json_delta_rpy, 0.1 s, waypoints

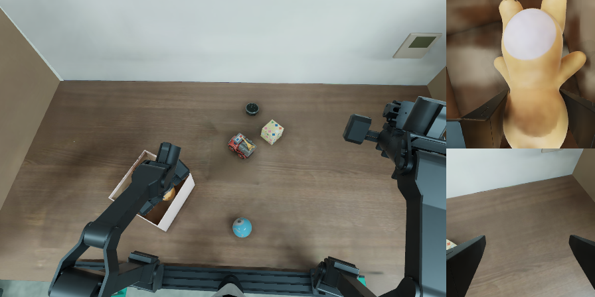R 341 -350 298, 72 -24 -65, -30 -95 2, 86. L 255 244 60, 22 25 -94, 75 -66 0, 43. Camera 10 21 832, 45 3 -89, 3 -100 -2

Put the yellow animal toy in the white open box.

{"right": {"position": {"x": 0.0, "y": 0.0, "z": -0.4}, "rotation": {"roll": -0.1, "pitch": 0.1, "yaw": -0.3}}, "left": {"position": {"x": 0.8, "y": 0.5, "z": -0.4}, "rotation": {"roll": -0.1, "pitch": 0.2, "yaw": -0.1}, "grip": 0.00}}
